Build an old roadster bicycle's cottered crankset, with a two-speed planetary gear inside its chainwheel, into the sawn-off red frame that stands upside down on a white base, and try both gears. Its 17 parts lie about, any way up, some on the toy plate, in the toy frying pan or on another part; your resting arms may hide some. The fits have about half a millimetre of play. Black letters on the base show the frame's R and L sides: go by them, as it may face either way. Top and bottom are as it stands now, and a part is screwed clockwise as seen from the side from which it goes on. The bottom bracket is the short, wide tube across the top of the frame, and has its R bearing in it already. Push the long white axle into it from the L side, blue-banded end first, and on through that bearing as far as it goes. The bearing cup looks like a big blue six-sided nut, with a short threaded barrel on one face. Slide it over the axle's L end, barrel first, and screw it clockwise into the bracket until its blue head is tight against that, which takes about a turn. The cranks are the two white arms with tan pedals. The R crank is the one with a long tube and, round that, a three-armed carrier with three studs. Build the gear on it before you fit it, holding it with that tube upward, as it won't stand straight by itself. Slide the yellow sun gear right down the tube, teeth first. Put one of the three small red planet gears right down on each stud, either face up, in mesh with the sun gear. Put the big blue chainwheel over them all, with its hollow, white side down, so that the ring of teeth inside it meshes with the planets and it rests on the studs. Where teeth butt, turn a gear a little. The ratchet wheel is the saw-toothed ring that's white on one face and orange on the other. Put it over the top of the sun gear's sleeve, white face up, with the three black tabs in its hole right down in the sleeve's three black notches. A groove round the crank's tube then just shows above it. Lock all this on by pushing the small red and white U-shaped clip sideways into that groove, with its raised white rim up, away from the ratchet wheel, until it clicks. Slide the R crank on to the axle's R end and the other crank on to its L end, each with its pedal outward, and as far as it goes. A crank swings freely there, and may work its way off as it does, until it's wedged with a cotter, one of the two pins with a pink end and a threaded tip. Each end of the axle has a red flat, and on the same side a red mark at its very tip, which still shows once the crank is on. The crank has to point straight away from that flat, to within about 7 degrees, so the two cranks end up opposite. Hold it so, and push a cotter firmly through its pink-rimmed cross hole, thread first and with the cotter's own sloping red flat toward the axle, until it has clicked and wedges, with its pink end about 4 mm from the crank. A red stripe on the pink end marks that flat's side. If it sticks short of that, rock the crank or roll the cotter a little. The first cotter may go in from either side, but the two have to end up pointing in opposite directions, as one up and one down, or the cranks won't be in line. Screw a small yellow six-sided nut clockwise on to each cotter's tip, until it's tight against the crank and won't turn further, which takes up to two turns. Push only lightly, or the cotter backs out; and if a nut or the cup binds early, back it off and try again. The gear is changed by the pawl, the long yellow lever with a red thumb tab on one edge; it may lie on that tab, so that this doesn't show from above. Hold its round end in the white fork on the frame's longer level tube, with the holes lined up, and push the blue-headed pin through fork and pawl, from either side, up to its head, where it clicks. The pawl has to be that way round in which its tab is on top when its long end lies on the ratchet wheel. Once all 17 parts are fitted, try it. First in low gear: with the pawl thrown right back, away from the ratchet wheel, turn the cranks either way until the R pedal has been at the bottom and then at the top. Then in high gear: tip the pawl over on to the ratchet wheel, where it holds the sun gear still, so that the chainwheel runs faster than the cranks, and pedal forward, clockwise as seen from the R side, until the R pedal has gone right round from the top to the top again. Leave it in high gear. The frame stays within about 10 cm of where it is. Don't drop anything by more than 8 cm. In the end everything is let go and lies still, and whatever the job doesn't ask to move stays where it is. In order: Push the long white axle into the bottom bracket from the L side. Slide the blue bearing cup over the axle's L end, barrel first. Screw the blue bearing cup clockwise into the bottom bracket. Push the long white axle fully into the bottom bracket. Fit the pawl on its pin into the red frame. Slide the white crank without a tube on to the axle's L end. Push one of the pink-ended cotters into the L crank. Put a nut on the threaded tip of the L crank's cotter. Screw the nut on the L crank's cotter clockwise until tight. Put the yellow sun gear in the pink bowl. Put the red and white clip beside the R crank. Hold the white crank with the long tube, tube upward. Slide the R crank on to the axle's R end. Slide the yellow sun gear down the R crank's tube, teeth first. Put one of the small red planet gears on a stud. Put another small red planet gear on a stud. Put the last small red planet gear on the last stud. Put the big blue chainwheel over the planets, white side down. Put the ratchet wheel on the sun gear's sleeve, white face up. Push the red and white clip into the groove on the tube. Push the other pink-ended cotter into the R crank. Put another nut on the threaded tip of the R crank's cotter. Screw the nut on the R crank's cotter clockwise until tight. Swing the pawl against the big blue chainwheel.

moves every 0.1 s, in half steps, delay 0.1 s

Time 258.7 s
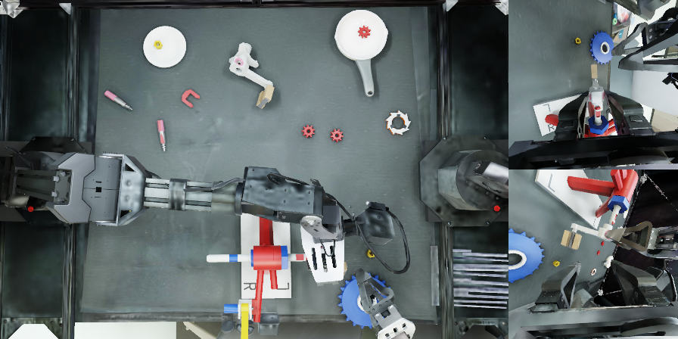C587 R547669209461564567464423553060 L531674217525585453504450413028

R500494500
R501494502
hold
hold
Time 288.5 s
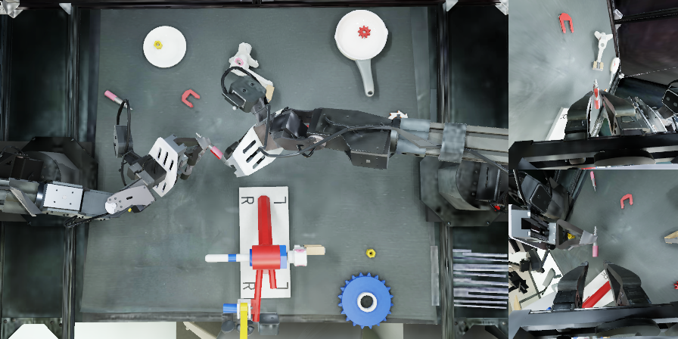C587 R486671267434575493558557558029 L475677273558560556537420548012

R478522500
R480518496
R483514493
R487508493
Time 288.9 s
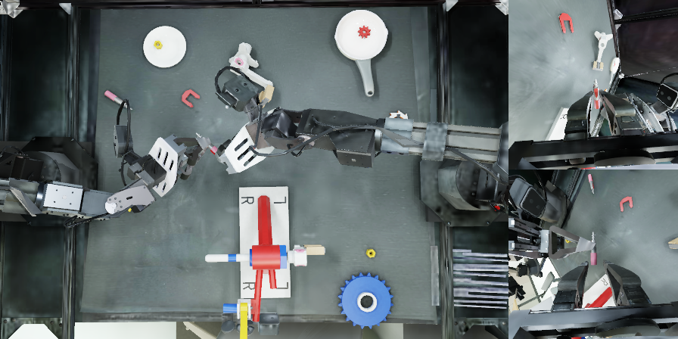C587 R482675268433574495559557558029 L475677273558560556537420548012

R489508492
R488512490
R487512487
R489512487
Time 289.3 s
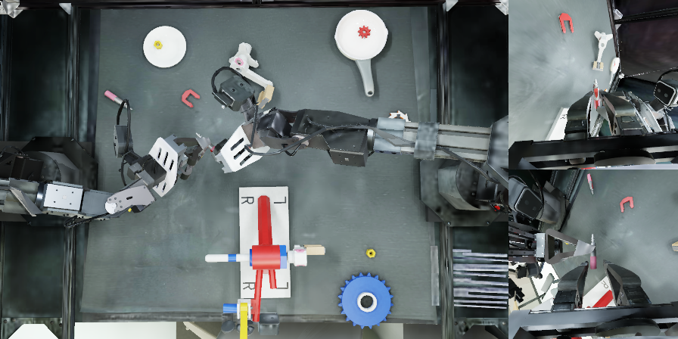C587 R480677269433574495559557557029 L475677273558560556537420548012

R492504488
R496502487
R498500487
R498500487
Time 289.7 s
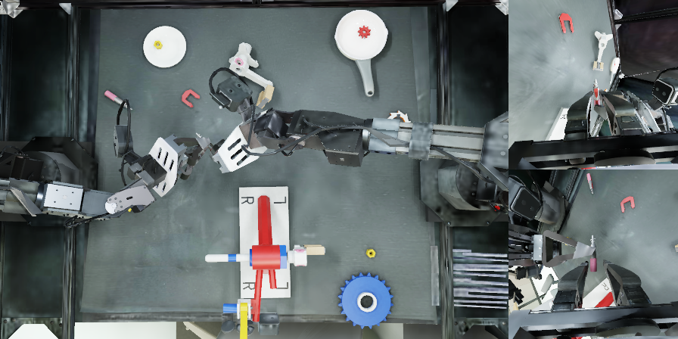C587 R480678269433574495559557557029 L475677273558560556537420548012

R498500487500498500471
R500502487500498500471
R500502491500500500484
R502504495499500498488
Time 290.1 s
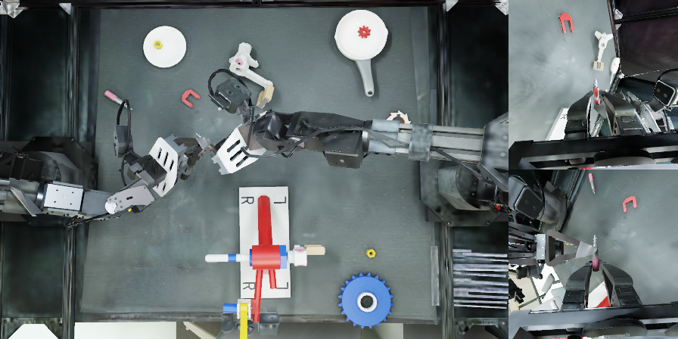C587 R479678268433574495559557557012 L475678273558560556537420548012

R502502495499500498488
R502504495499500498488
R502504495
R502502495
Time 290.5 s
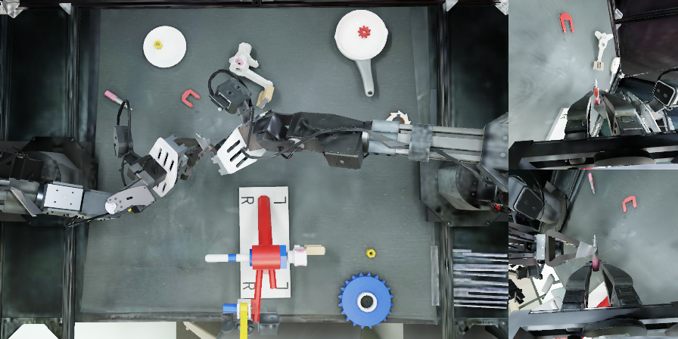C587 R479678268433574495559557557012 L475678273558560556537420548012

R502502495
R501502497
R501502497
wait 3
L499498503500498500515
L499498503500498500515
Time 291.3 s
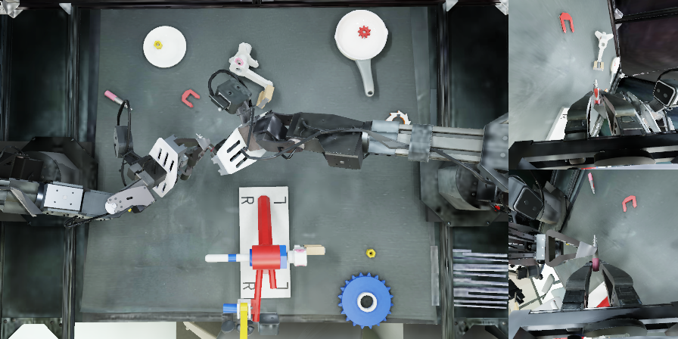C587 R479678268433574495559557557012 L475678273558560555537420548012

L500498500500500500512
R499498507
R499498512
R499498512
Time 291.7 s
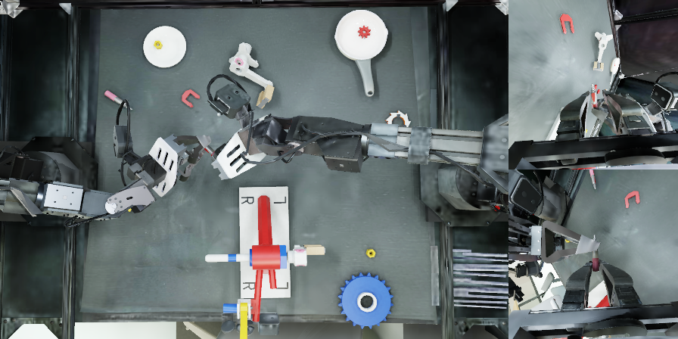C587 R479678266434575494559557557012 L475678273557560556537420548025

R499498512
R502502508 L488484486
R501498506 L473470473
R501500506 L465464462
L462466461
L474486475
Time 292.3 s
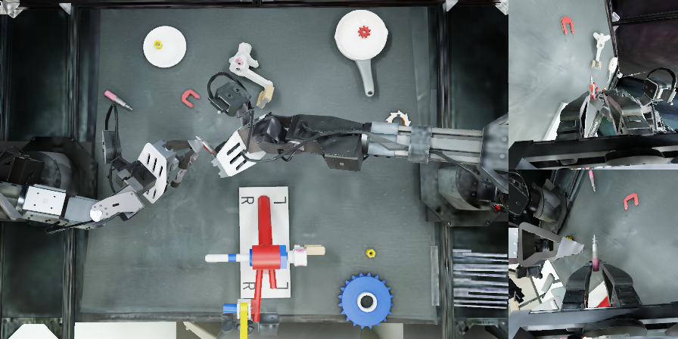C587 R479678267433574495559557557012 L472672269558559556536420548025

L485498488
L494506496
L495506498
L495508498
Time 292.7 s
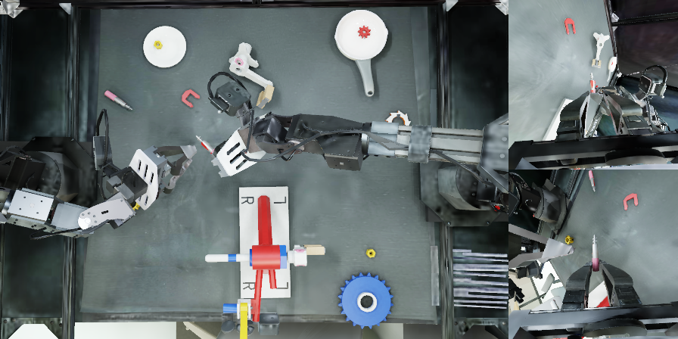C587 R479678267433574495559557557012 L469670267558560556536420549025

L496508497
L497506499
L499504498
L499504498
hold
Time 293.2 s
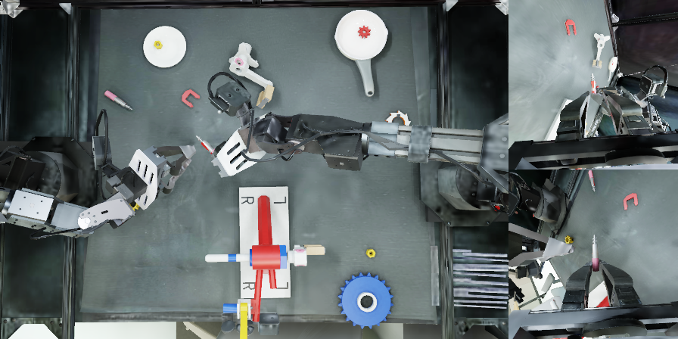C587 R479678267433574495559557557012 L469671267558560556536420548025

hold
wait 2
R507498496513490504490
R513498494527482509490
R519490488543472514490
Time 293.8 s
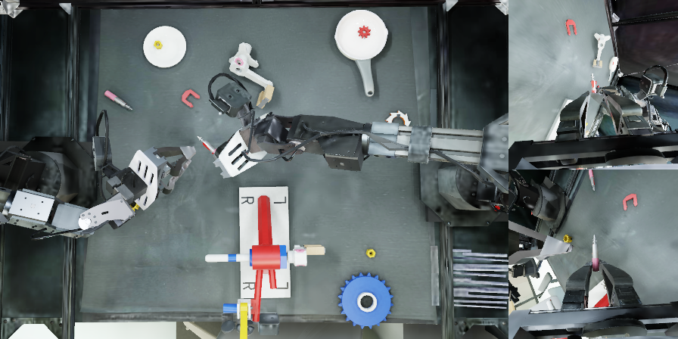C587 R480679268433574496557554561012 L469671267558560556537420548025

R521480480552464519490
R522482473558458518490
R522480473559458520490
R525484474557458520490
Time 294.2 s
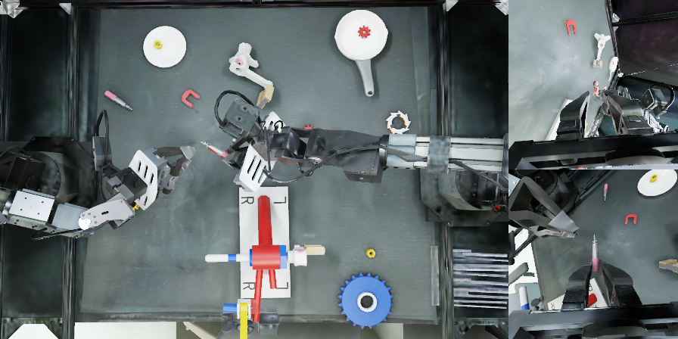C587 R484678266427568503537535586012 L469671267558560556537420548025

R525482474557458520490
R526484476555458521490
R525486474555458520490
R526484471555456521490
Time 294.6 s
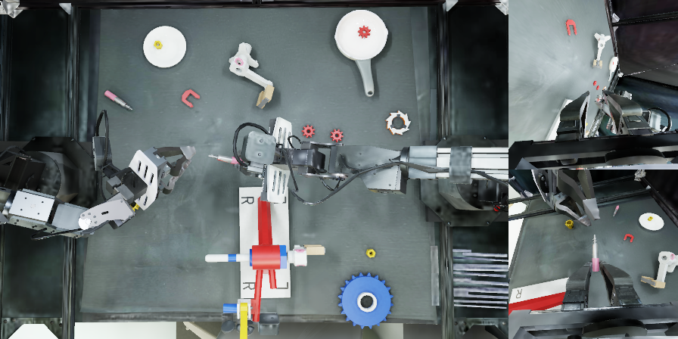C587 R489677264419558506511504599012 L469671267558560556537420548025

R526486471555454521490
R528488470555456521490
R530488471554456522490
R531490473552458523490
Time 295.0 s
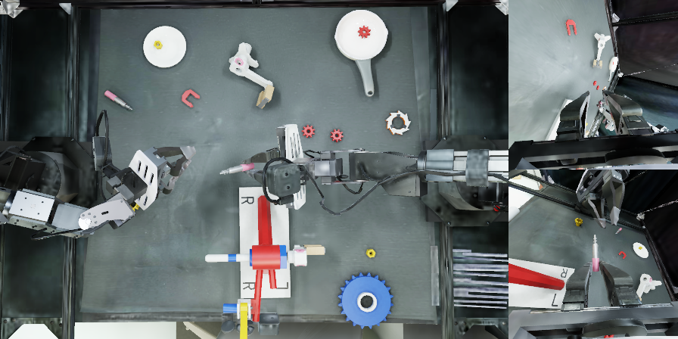C587 R494675261412547501485468594012 L469671267558560556537420548025

R531490473552456523490
R534492478551458526490
R537494479549460527490
R537492475547460528490
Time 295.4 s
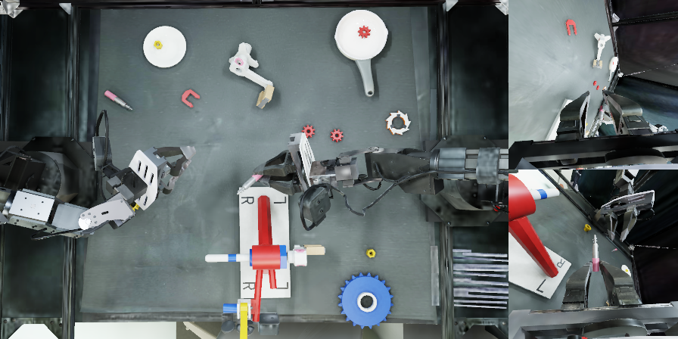C587 R499673256407535490468436570012 L469671267558560556537420548025

R538492474546458529490
R541494475545458531490
R543494474544458534490
R546502470539458534490
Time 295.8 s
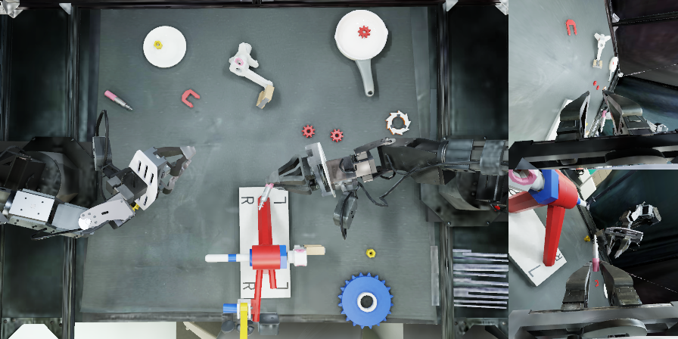C587 R506670252406521474470412537012 L469671267558560556537420548025

R547504469536458536490
R548504462530458538490
R549500455526458538490
R537502444514472524490
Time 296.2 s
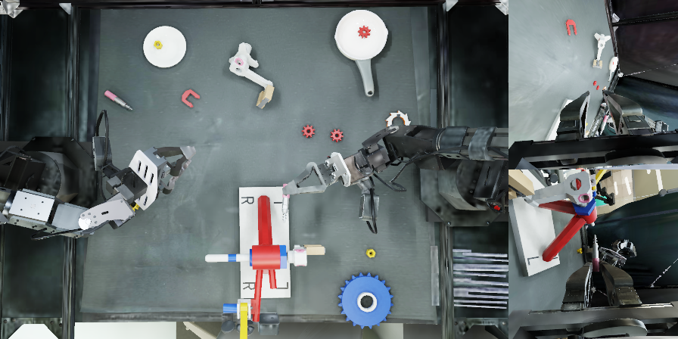C587 R513669247412507453489401506012 L469671267558560556537420548025

R523506435503484510490
R513510451496492500490 L500500496485494492500
R507512470494494496490 L499502489470488484500
R504512491496498496490 L498502483453480477500
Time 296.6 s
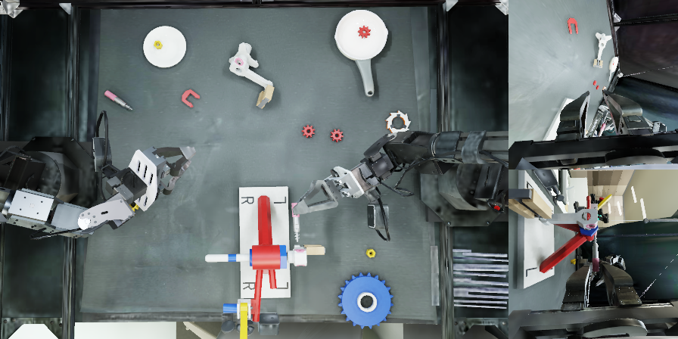C587 R517668239417502445498400499012 L469671266558561554534422552025

R504512494496500496490 L495504482443476475500
R504510496 L495504482437472473500
R504512496496500496490 L496504479435472472500
R502508495 L498504487456482484500
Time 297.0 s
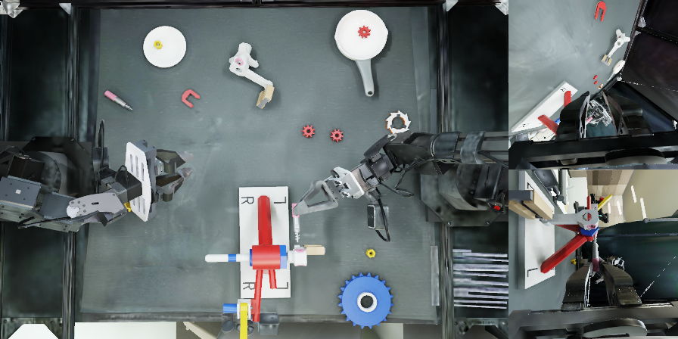C587 R517668239416502445498400500012 L469671262562568540513441580025

R500506496 L497504495479492493500
R502504495 L498502501494496496500
hold
hold
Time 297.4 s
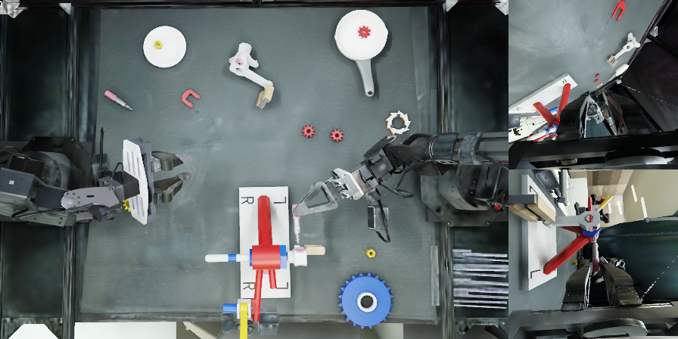C587 R517669238417502445497400501012 L468671261563569535505452587025

hold
hold
L500500491476490492500
L500500482453478483500
L500502478437472478511
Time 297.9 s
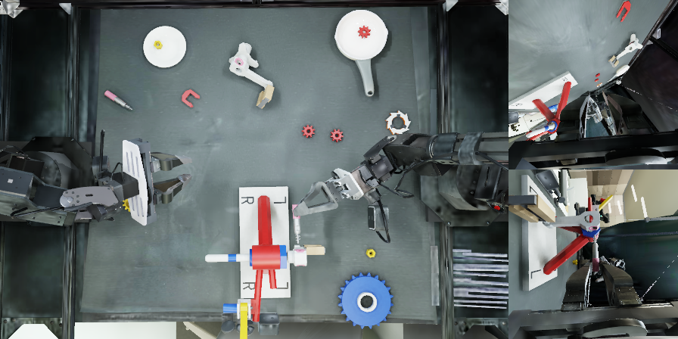C587 R517669238416502445497400501012 L468671260565570531500459591025

L498502479435470477511
L499502476433468478506
L498502474434468480500
L498502474435468481500
